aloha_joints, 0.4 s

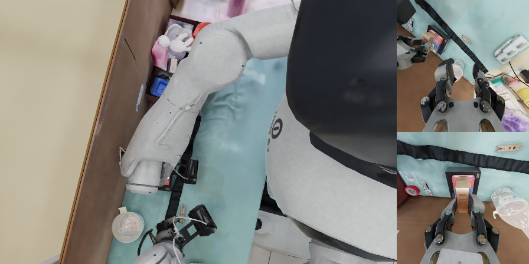R joints -3 -110 -42 -51 -117 -48 -34, 364 116 112, -1 0 -100, -14 99 0, 25. L joints -13 -18 40 -123 96 -47 -2, 268 250 203, 0 -24 -97, -70 70 -18, 40. Camera 233 123 1148, 4 -15 -99, -97 -24 0
[-0.235, -0.309, 0.701, -2.147, 1.680, -0.817, -0.035, 0.33, -0.045, -1.923, -0.727, -0.882, -2.038, -0.836, -0.589, 0.21]

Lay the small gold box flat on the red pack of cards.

[-0.235, -0.309, 0.701, -2.147, 1.680, -0.817, -0.035, 0.34, -0.058, -1.937, -0.739, -0.840, -2.044, -0.826, -0.610, 0.15]
